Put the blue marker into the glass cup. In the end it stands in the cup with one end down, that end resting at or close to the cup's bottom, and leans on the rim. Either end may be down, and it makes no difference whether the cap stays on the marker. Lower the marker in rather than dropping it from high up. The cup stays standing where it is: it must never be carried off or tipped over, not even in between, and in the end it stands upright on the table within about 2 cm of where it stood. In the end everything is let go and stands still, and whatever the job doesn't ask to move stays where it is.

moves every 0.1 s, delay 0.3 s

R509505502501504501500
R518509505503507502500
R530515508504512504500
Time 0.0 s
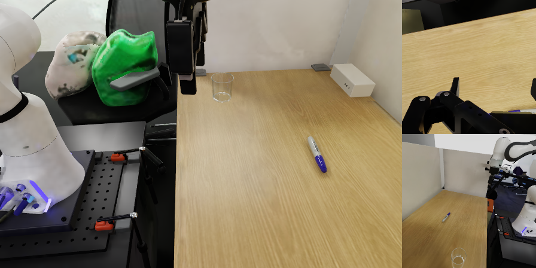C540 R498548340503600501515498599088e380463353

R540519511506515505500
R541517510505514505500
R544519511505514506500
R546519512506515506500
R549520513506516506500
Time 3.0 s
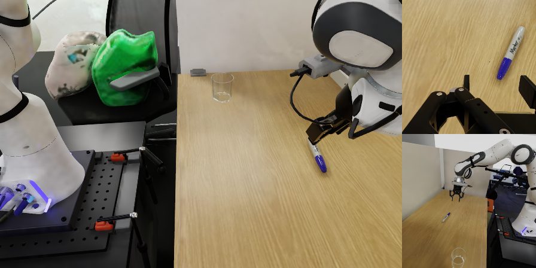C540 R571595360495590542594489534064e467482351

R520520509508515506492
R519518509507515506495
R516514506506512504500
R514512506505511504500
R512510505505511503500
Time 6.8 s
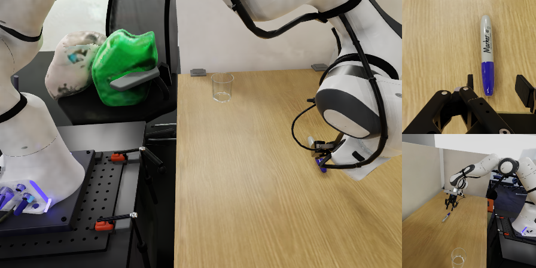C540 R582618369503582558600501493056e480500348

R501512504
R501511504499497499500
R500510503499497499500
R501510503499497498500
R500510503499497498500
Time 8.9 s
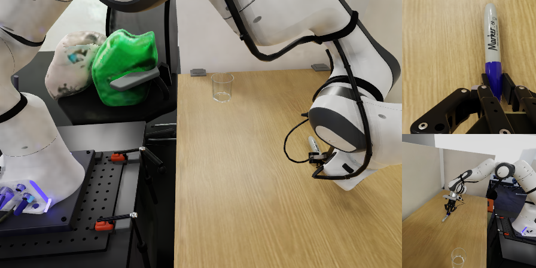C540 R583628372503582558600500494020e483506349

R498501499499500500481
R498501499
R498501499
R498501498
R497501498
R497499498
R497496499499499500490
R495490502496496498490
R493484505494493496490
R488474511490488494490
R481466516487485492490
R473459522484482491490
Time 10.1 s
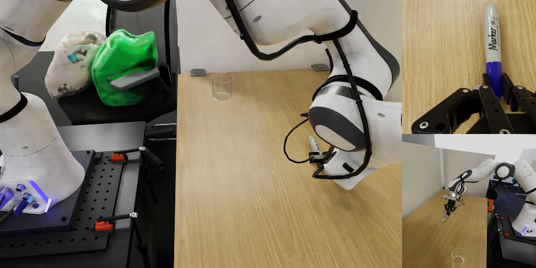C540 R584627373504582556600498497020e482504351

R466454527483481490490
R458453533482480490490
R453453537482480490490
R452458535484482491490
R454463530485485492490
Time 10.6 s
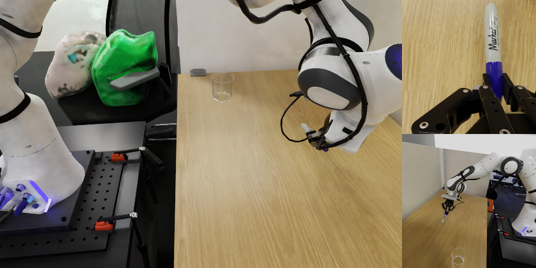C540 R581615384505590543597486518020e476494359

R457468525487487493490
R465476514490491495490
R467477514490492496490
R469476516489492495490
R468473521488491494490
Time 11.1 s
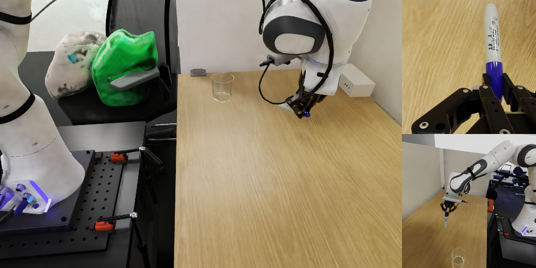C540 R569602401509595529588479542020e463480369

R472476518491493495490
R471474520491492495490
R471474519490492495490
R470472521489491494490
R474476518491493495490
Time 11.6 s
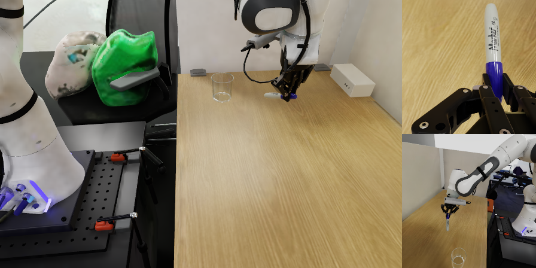C540 R562596411513597521582477553020e455474373

R473476519491493494490
R473475519490492494490
R472474522489491493490
R476477517492493494490
R475479519492492494490
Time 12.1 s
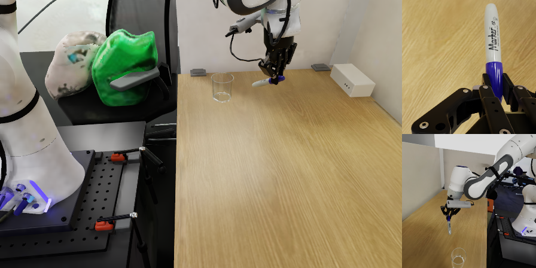C540 R555589422518598513573479565020e447470375

R474480519490491493490
R473480523489490492490
R477484516492494494490
R477486517491493494490
R477487518490492493490
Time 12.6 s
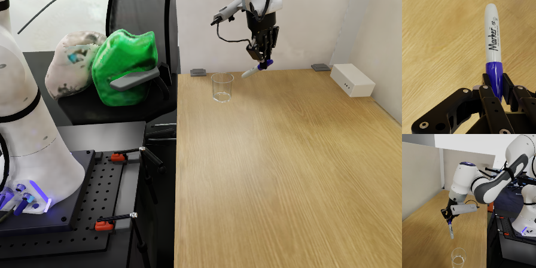C540 R548582434525597505561480576020e441467377

R475487521489491493490
R472489526487489492490
R472491526486488491490
R478491520488490491490
R483492517488490491490
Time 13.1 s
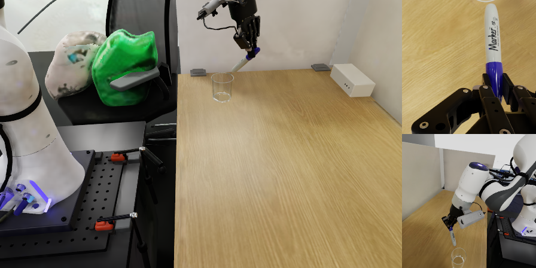C540 R539580446533595500549483586020e437467379

R488492512489491492490
R491492510489492492490
R494492507491494493490
R496493507492495493490
R498493505493496494490
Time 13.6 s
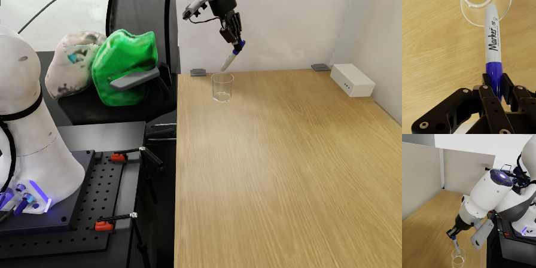C540 R531579456542591494534491594020e434466382

R499494505493496494490
R500494505493497494490
R501495504494497494490
R501495504494498495490
R501496504494498495490
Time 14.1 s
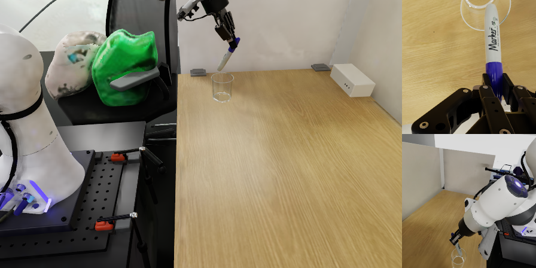C540 R529579459547588491526496597020e432467384

R502495503495499496490
R504495501496500496490
R505495499497501496490
R505495498498501496490
R505495498498501497490
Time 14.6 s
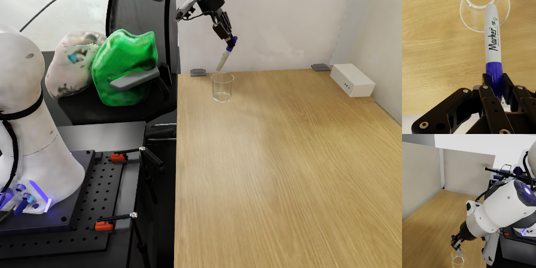C540 R527579461549587490522499598020e432467385

R505495498498501497490
R505495498498501497490
R505495498498501497490
R505495498498501497490
R505495498498501497490
R504496498498501498490
R502498499
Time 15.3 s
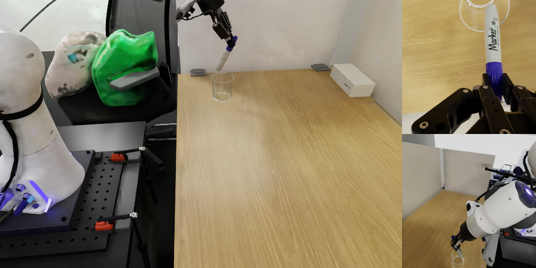C540 R528578461550586490522499598020e432467385

hold
hold
hold
hold
R500508499
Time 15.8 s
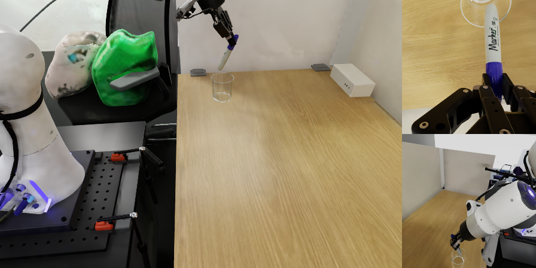C540 R528578461551585488522500597020e432467386

R499517499
R497530500
R495540501
R495533502
R495533501
R496529501
R497526501
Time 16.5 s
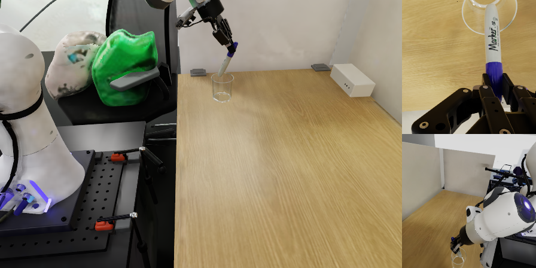C540 R528587461552584486523502597020e434469389

R497521500
R498518499
R499515499
R499513499
R500512499
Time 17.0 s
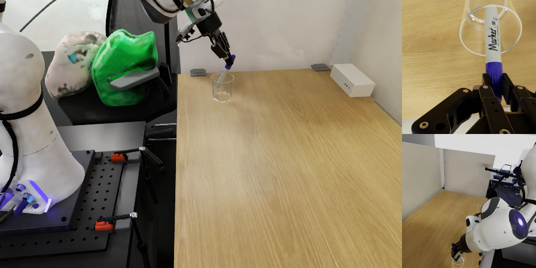C540 R527596461551585486523502597020e437473393

R500511499
R500511500
R500511500
R500509500
R501506500
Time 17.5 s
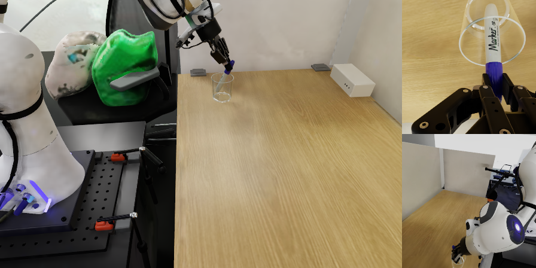C540 R527600461551585486523502597020e438474394

R501503500
hold
hold
hold
R501500501502499500537
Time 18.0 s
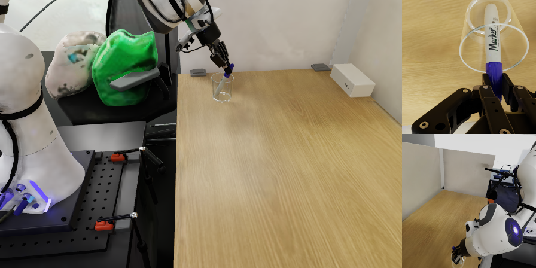C540 R526602460551585486523502597020e439475395

R500500500502499500537
R499501500501499500536
R497501499501499500526
R497501499500500500517
R496501499500500500507
R496501499
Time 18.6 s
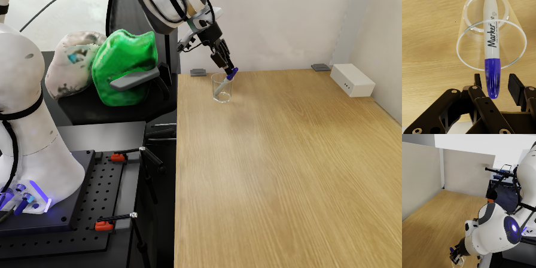C540 R527602461552585488523500597053e439475395

R496501499
R497501498
R497501498
R497501498
R497501498
R497500498
R495490499
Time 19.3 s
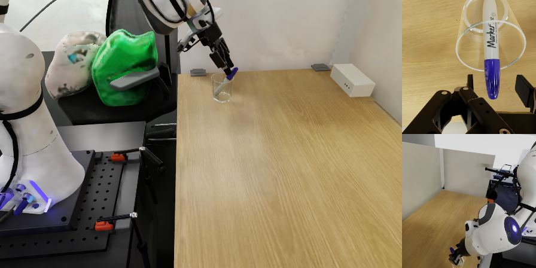C540 R527602461552585488523500597056e439475395

R494480500
R490463500500500500511
R487449499500500501511
R484445497499500501518
R481447495499500502510
R480458493498500503519
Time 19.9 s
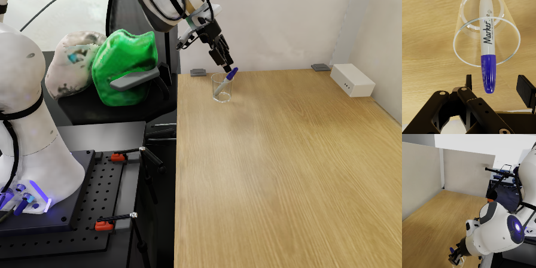C540 R527596463553584489523499597067e437473393

R481468493498500504511
R484481493498499504509
R487490493498499504500
R489496493497499504500
R490498493497499504500
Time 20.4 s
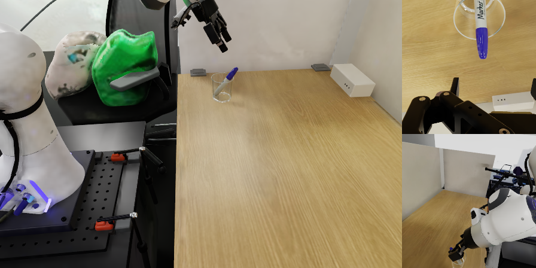C540 R524581464554583489523497597088e432468387

R491497494498499504500
R491497495498500504500
R491496495498500503500
R492496495498499503500
R492496496498499503500
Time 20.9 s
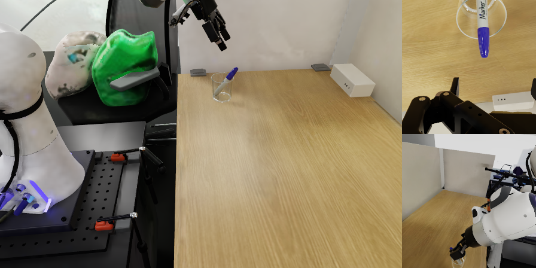C540 R524581463554584489523498597088e431467386

R492496496498499503500
R492496496498499503500
R492496496498499503500
R492496496498499503500
R493496496499500503500
R495496496
R497497496
R499499497
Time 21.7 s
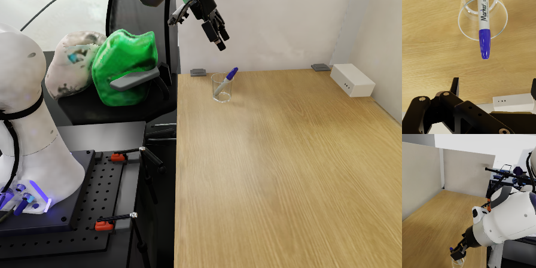C540 R522581463552584488522500597088e431467386

R500500497
R500501498
hold
hold
hold
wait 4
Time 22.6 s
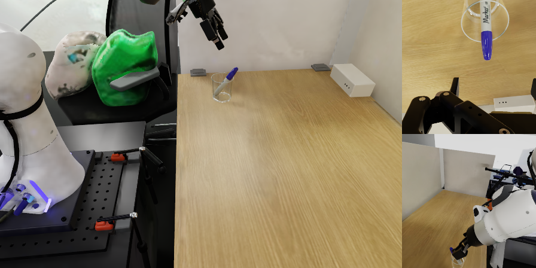C540 R522580462552585488523500597088e430466385

hold
hold
hold
hold
hold
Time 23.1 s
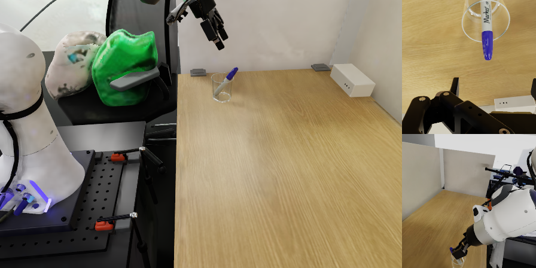C540 R522580462551585488523500597088e430466385

hold
hold
hold
hold
hold
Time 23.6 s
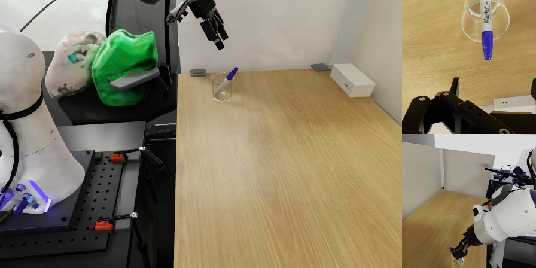C540 R522580462551585488523500597088e430466385

done
